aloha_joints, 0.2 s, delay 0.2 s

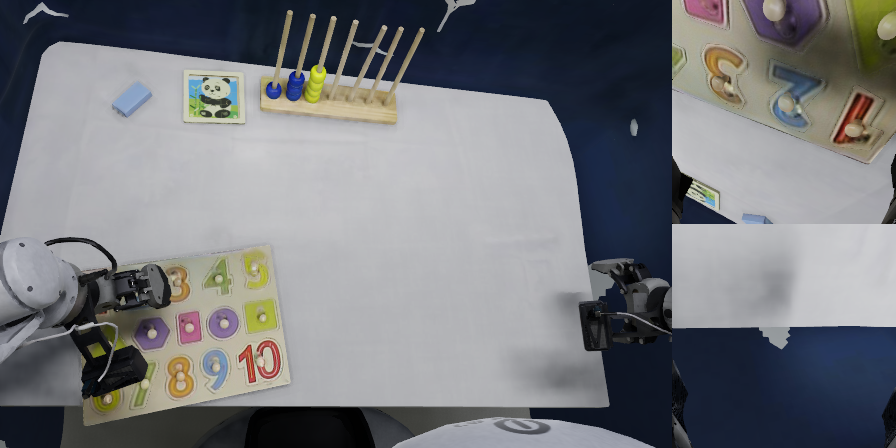R joints -12 9 -13 -119 -84 -39 21, 291 -423 100, 29 4 -96, 95 13 29, 118. L joints 50 -14 -21 -102 157 -20 39, 317 326 57, 11 -34 -93, -25 90 -36, 120. Camera 147 196 850, 34 -22 -92, -7 -98 21
[0.864, -0.249, -0.371, -1.777, 2.739, -0.353, 0.680, 1.00, -0.216, 0.162, -0.233, -2.084, -1.474, -0.686, 0.371, 0.98]

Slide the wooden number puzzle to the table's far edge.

[0.874, -0.211, -0.347, -1.820, 2.800, -0.330, 0.707, 1.00, -0.216, 0.162, -0.233, -2.084, -1.474, -0.686, 0.371, 0.98]
